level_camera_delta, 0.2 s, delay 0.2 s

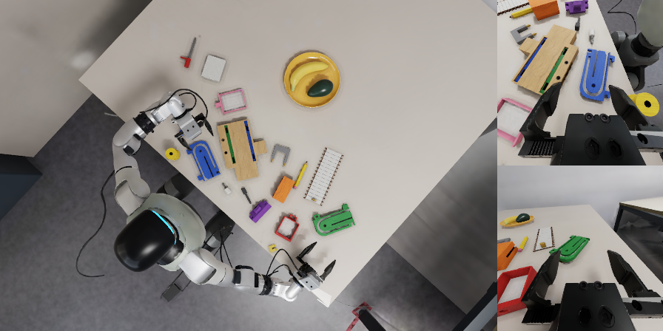R 252 1259 -246, 69 6 72, 72 4 -69, 82. L -162 1254 132, 44 65 -63, -84 5 -54, 82. Camera 1327, 0 100 4, 100 0 0

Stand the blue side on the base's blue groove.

L491514488498517505500
